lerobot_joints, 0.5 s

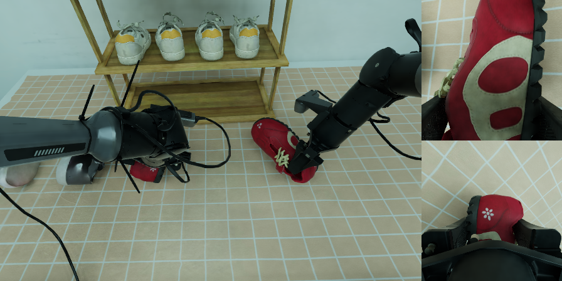R joints -1 104 -68 26 62 -60, 329 -212 79, -2 39 -92, -72 63 28, 62. L joints -45 109 -71 40 58 -66, 354 115 67, 47 32 -82, 6 -94 -34, 65. Camera 6 -25 496, 68 1 -73, -1 -100 -2
{"right_j1.pos": -0.6, "right_j2.pos": 103.8, "right_j3.pos": -67.8, "right_j4.pos": 26.4, "right_j5.pos": 62.2, "right_j6.pos": -59.8, "right_grip.pos": 62, "left_j1.pos": -44.5, "left_j2.pos": 108.5, "left_j3.pos": -71.3, "left_j4.pos": 39.8, "left_j5.pos": 57.7, "left_j6.pos": -66.1, "left_grip.pos": 65}

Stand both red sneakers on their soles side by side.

{"right_j1.pos": -0.4, "right_j2.pos": 104.1, "right_j3.pos": -68.0, "right_j4.pos": 27.5, "right_j5.pos": 61.0, "right_j6.pos": -60.2, "right_grip.pos": 22, "left_j1.pos": -44.8, "left_j2.pos": 108.6, "left_j3.pos": -71.5, "left_j4.pos": 40.9, "left_j5.pos": 58.2, "left_j6.pos": -66.7, "left_grip.pos": 24}
